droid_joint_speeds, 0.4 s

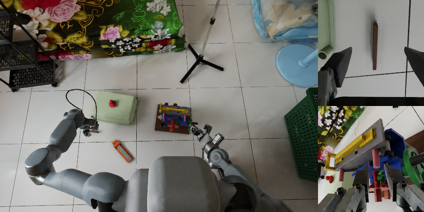R joints -89 43 7 116 85 0 11, 381 -142 239, 75 43 -51, -9 -69 -71, 23. L joints 24 -23 46 -70 9 -1 51, 371 505 94, 1 -1 -100, -100 9 -1, 72. Camera 59 51 1515, 32 0 -95, 0 -100 0

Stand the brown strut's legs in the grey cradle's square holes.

[0.00, 0.00, 0.00, 0.00, 0.00, 0.00, 0.00, 0.75, 0.04, -0.17, 0.03, 0.20, 0.04, -0.04, -0.06, 0.75]
